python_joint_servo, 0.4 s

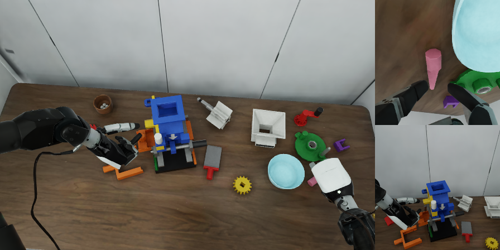R joints -4 -66 18 2 -61 -6 -5, 421 -459 49, 37 -34 -87, 80 60 10, 25, tips -3 134 180, -6 176 176, -16 123 108, -30 128 112, -51 130 118. L joints -103 55 -119 -6 147 10 37, 466 123 193, 77 -62 -12, -14 2 -99, 37, tips 48 133 169, 45 189 164, 39 129 100, 54 131 101, 76 130 103. Camera 102 -56 1005, 44 4 -90, 8 -100 0
right.servo_j([-0.061, -1.146, 0.309, 0.032, -1.063, -0.098, -0.081])
right.gripper.move(0.025)
right.move_thumb(-0.003, 0.134, 0.180)
right.move_index(-0.006, 0.176, 0.176)
right.move_middle(-0.016, 0.123, 0.108)
right.move_ring(-0.030, 0.128, 0.112)
right.move_little(-0.051, 0.130, 0.118)
left.servo_j([-1.792, 0.958, -2.073, -0.109, 2.557, 0.169, 0.650])
left.gripper.move(0.037)
left.move_thumb(0.048, 0.133, 0.169)
left.move_index(0.045, 0.189, 0.164)
left.move_middle(0.039, 0.129, 0.100)
left.move_ring(0.054, 0.131, 0.101)
left.move_little(0.076, 0.130, 0.103)

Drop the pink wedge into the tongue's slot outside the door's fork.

right.servo_j([-0.068, -1.144, 0.321, 0.070, -1.073, -0.092, -0.097])
right.gripper.move(0.032)
right.move_thumb(-0.002, 0.134, 0.180)
right.move_index(-0.006, 0.175, 0.176)
left.gripper.move(0.044)
